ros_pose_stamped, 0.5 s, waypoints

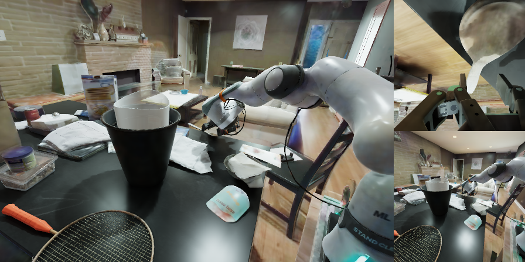R 757 -446 30, 68 -21 -70, 27 96 -3, 42. Camera 159 505 522, 52 -74 -41, -80 -59 6
pose: {position: {x: 0.7575, y: -0.4464, z: 0.0300}, orientation: {x: 0.122, y: 0.914, z: -0.065, w: 0.380}}
gripper: {position: 0.0423}

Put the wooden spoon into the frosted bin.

pose: {position: {x: 0.7622, y: -0.4520, z: 0.0124}, orientation: {x: 0.134, y: 0.912, z: -0.055, w: 0.385}}
gripper: {position: 0.0420}
